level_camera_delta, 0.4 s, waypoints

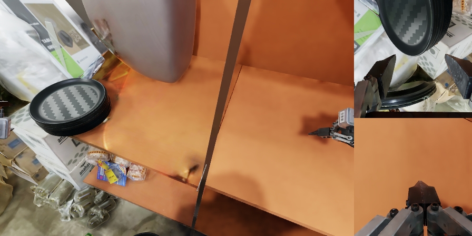R 398 422 357, -40 76 52, 26 -45 86, 0. L -425 334 339, -11 62 78, -13 77 -63, 60. Camera 515, 0 71 71, 100 0 0

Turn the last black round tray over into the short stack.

done
